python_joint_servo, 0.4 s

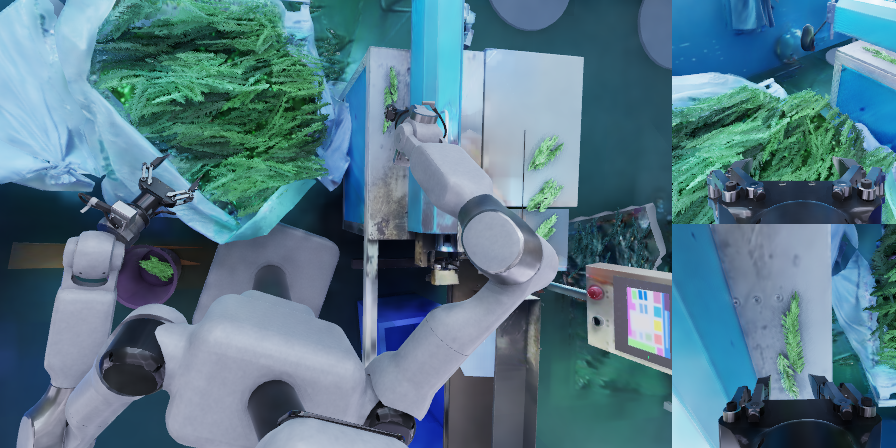R joints -130 -79 51 79 -27 9 -15, 667 -149 709, 50 2 -87, -20 97 -10, 41. L joints 120 -70 -70 -136 -26 30 29, 297 329 768, 77 -20 -60, -27 -96 -3, 88. Camera 278 97 1717, 1 -18 -98, 33 -93 18
right.servo_j([-2.275, -1.377, 0.895, 1.374, -0.469, 0.159, -0.270])
right.gripper.move(0.041)
left.servo_j([2.094, -1.218, -1.215, -2.381, -0.448, 0.523, 0.513])
left.gripper.move(0.088)

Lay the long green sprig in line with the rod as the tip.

right.servo_j([-2.457, -1.377, 0.910, 1.303, -0.535, 0.061, -0.302])
